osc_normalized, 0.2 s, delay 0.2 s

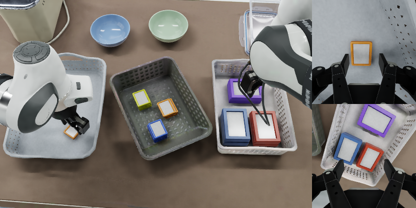R 453 -238 170, 0 -1 -100, 47 -88 0, 77. L 371 274 35, -1 0 -100, -49 -87 0, 56. Camera 11 -2 858, 48 4 -88, 8 -100 -1

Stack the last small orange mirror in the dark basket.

[0.000, 0.000, 0.000, 0.000, 0.000, 0.000, -0.76, 0.001, -0.002, -0.002, 0.000, 0.000, 0.000, -0.29]
